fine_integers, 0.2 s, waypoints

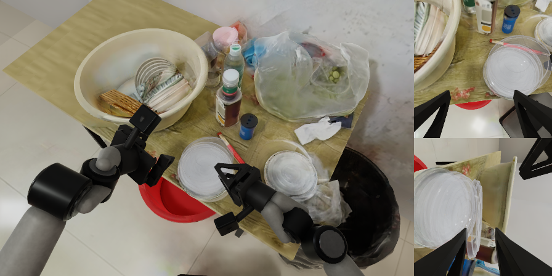R 455 82 121, 58 74 -33, 20 26 94, 36. L 483 229 167, 55 -41 -72, -60 -80 0, 81. Base. Camera 235 98 708, 46 4 -89, 6 -100 -1
45463,8168,12129,7435,21679,15375,3560,48286,22897,16663,25806,-8589,10325,8105,0,0,0

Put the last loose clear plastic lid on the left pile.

45406,7211,10723,7711,22681,14276,3626,48286,22893,16667,25790,-8595,10314,8200,0,0,0
